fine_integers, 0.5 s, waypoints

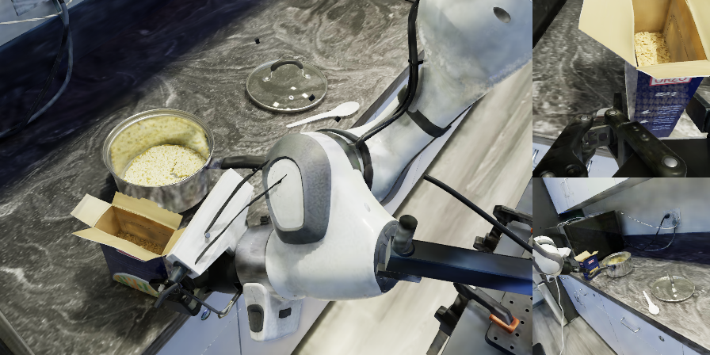R 563 378 65, 80 15 -58, 18 -98 -1, 62. Camera 226 634 699, 38 -55 -75, -83 -56 0
56308,37846,6516,-27025,-2398,-13988,6211

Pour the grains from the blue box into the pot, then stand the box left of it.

50481,36753,9359,-27439,-2438,-13306,4541
